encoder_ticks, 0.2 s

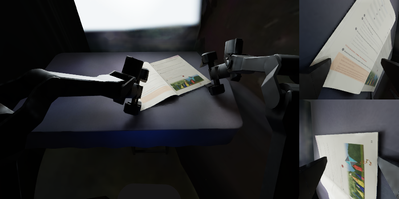R joints -10 132 98 -15 -20 68, 587 -293 45, 68 22 -70, -66 -24 -71, 86. L joints -29 120 79 -5 -6 -96, 484 4 44, 66 -24 -71, 67 -25 70, 86. Camera 30 -33 489, 68 1 -74, -1 -100 -2
1936,3545,3166,1877,1825,2820,86,1720,3414,2945,1995,1980,956,86

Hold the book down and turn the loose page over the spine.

1941,3532,3187,1849,1828,2829,86,1719,3419,2949,1986,1979,954,86
